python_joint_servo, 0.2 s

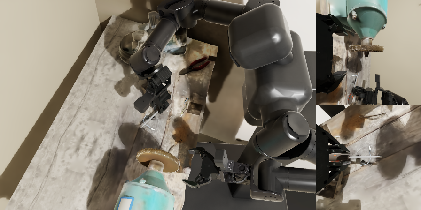R joints -76 -26 91 -91 -131 77 -53, 367 -65 34, 1 1 -100, 82 -58 0, 28. L joints 73 10 6 -149 9 2 -4, 258 218 108, 95 -17 -26, -18 -98 1, 107. Camera 309 636 1149, 5 -54 -84, -100 -8 0
right.servo_j([-1.324, -0.456, 1.585, -1.596, -2.290, 1.344, -0.925])
right.gripper.move(0.028)
left.servo_j([1.266, 0.182, 0.105, -2.599, 0.152, 0.037, -0.066])
left.gripper.move(0.107)

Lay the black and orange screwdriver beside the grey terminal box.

right.servo_j([-1.329, -0.454, 1.612, -1.600, -2.253, 1.318, -0.877])
right.gripper.move(0.027)
